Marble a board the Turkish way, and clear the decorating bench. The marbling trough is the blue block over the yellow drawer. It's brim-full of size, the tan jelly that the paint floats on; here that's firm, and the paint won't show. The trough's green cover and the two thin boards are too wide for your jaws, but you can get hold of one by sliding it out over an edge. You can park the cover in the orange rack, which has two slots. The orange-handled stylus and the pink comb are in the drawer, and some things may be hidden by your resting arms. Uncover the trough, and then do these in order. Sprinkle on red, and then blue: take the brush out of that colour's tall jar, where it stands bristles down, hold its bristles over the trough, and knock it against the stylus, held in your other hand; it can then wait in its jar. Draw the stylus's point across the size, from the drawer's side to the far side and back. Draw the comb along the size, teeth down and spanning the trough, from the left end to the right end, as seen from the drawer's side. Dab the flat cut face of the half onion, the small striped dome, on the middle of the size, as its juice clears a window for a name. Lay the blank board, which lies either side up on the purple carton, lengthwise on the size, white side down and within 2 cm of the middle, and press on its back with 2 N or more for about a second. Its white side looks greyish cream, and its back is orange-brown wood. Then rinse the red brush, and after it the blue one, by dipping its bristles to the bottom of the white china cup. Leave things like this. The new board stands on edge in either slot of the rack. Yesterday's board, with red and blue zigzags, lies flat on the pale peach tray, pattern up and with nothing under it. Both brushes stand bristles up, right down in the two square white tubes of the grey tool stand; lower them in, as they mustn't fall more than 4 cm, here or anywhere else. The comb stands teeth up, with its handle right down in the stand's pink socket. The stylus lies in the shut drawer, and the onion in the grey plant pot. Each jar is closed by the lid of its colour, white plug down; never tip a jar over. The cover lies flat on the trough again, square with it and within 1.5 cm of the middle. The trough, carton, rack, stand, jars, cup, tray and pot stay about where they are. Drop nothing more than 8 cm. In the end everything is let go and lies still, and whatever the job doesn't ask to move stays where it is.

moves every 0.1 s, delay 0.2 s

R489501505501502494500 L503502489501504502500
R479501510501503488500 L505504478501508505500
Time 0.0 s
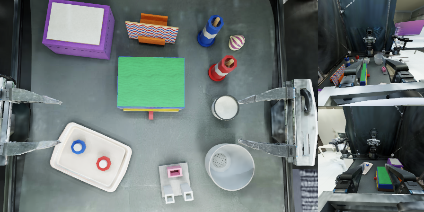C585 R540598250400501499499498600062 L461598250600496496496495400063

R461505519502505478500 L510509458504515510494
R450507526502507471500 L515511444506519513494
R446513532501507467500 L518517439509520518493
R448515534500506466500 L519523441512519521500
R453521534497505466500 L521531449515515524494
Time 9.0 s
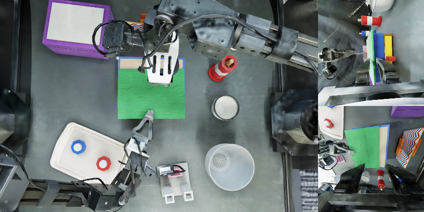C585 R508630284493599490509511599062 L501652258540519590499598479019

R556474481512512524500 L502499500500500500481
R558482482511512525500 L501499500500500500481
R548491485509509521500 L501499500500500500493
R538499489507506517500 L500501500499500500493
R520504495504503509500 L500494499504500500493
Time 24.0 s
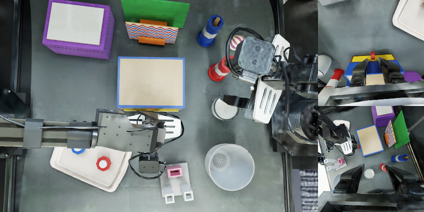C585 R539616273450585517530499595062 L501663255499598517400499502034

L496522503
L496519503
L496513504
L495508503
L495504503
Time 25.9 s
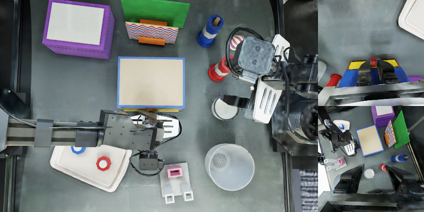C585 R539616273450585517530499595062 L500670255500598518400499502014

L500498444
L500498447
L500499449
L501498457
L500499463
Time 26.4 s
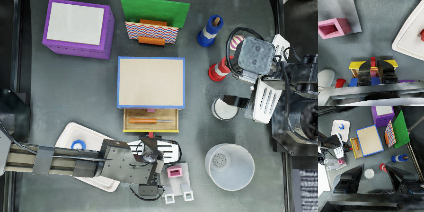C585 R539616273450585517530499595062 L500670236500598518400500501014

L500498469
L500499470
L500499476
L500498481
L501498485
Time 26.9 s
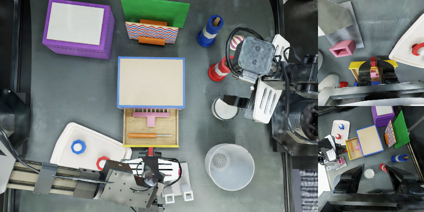C585 R539616273450585517530499595062 L500670227499598518400499501014

L500499484
L500499484
L500498485
L500499487499501500523
L501499490499501500523
L500500495500501500518
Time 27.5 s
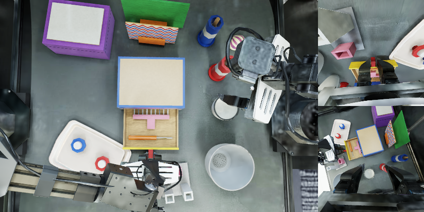C585 R539616273450585517530499595062 L500670225499598518400499501016

L500500504
L500501509
L501501508
L501492507
L500483505
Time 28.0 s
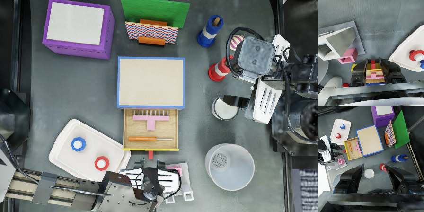C585 R539616273450585517530499595062 L500670221500598517400500503036

L500475502
L502470500
L502475499
L503484499
L502490499
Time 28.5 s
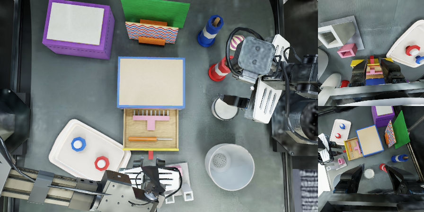C585 R539616273450585517530499595062 L499665223498598519400498501036

L503492499
L502492499
L503492499
L502493499
L501497499
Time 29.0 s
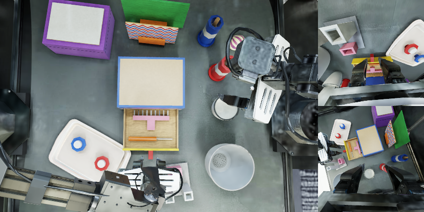C585 R539616273450585517530499595062 L499663223499598518400499502036

L500498500
hold
hold
hold
hold
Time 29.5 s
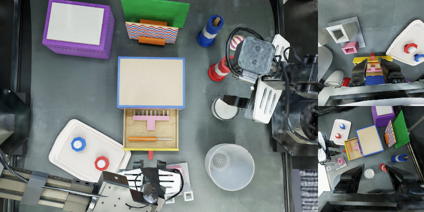C585 R539616273450585517530499595062 L500661223500598518400500502036

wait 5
L499496502495497498500
L498490504491494497500
L496482507483487493500
L493479510478483491500
L493479511475479490495
L493482510475477490495
L493487509477476490494
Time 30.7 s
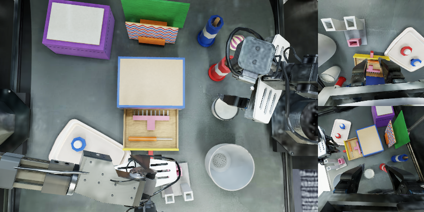C585 R539616273450585517530499595062 L498654225510599494402509483034

L493491507478475490500
L492496508479473490500
L493500509480471490500
L493504510483470491495
L494507511485469491500
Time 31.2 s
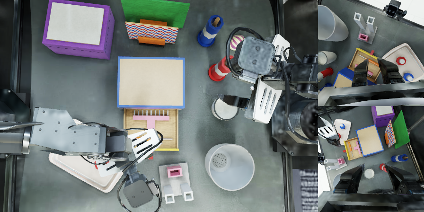C585 R539616273450585517530499595062 L495648229535589471418514445029

L493513510488468492495
L493516511489467492500
L493519510490468492500
L493521508491470492500
L492525507492472492500
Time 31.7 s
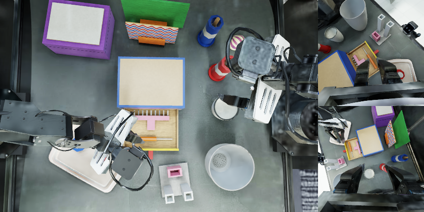C585 R539616273450585517530499595062 L493650235559577477452510413022

L492526508492473492500
L492527507494478494500
L493526505496484495500
L494521503499492499500
L495515500500497501500
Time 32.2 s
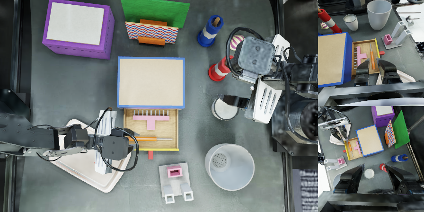C585 R539616273450585517530499595062 L491656238576565495493501400022

L495513499
L495513499
L496513498
L496512498
L497509499
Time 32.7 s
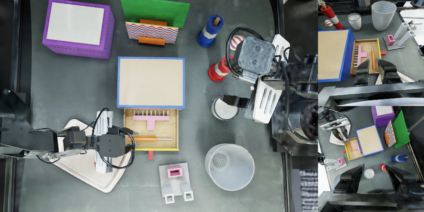C585 R539616273450585517530499595062 L491658239577563498498500400022

L497506499
L499502499
L499502500
hold
hold
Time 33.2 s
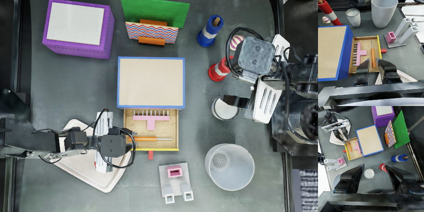C585 R539616273450585517530499595062 L490661239576565498498500400022

hold
L501501500
L502504500
L504507500
L506509499501500498500
L506513499
L507515500
L506513499
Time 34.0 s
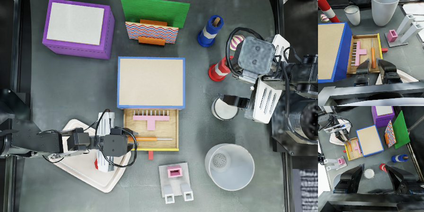C585 R539616273450585517530499595062 L490664239576565499498500400022

L505510499
L505503498
L504500499
L503500500
L502499499
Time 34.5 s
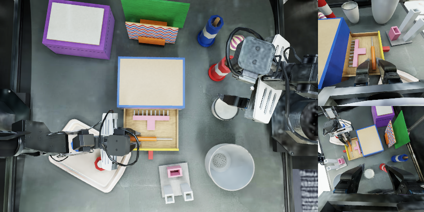C585 R539616273450585517530499595062 L492669238576564499498501400022

hold
L502499499
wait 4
L500500500500500500478
L500500500500500500478
L501500501499500500488
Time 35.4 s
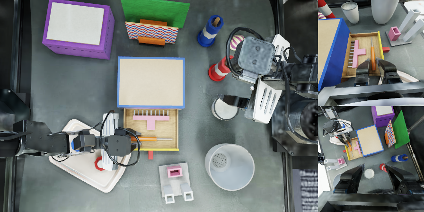C585 R539616273450585517530499595062 L492669238576564499497501400017

L500499501500500500488
L500493502500500499488
L502485501
L502471501
L502460501499500498490
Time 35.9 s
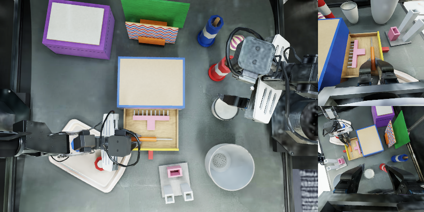C585 R539616273450585517530499595062 L492668238576565498497500400012

L508452507498501498490
L513452515497501498490
L519451530498503498490
L522453540499505499490
L518458550501509501490
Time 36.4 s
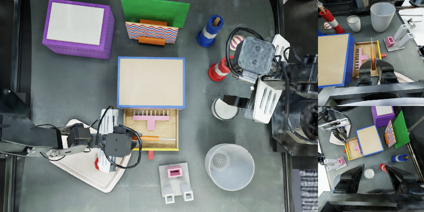C585 R539616273450585517530499595062 L494653241576565495494500400013

L513463555500511502490
L506466557498516499490
L500469559497520497490
L491473557493522492490
L484477555490523487490
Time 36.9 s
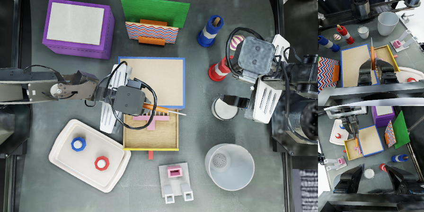C585 R539616273450585517530499595062 L499639263572567482474503404013

L484480544490518485490
L485483533491513486490
L493488515494507491490
L498491505496503495490
L501493501499501497490
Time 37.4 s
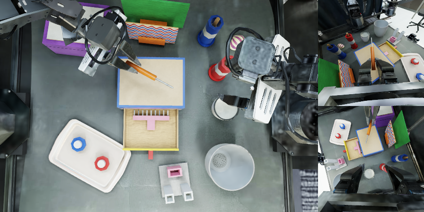C585 R539616273450585517530499595062 L492633283572553456448500415013

L502494500
L502494501
L501495500
L501496502
L501497501
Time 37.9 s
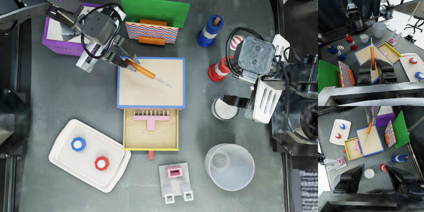C585 R539616273450585517530499595062 L492632284573551453446499416013

L500498501
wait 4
R505506505499503499500
R510512511499505498500
R519524521498510496477
R527534529497513494477
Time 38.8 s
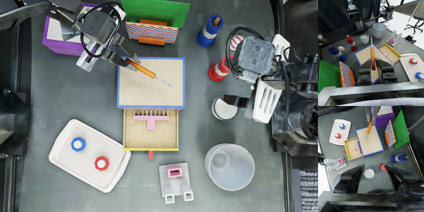C585 R540617275451585518532499595062 L492631284573550454446500416013

R531537532496515494477
R532538533496515494489
R526532525497512494494
R520526518497509495500
R511516509498504497500
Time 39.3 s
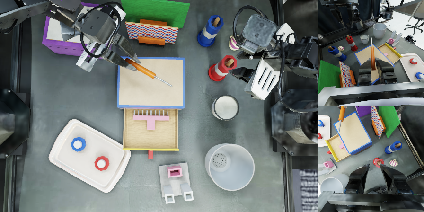C585 R552630288462589523552500586032 L492631284573550454446500416013

R506509504
R504506500
R502505499
R502504499
R502504499
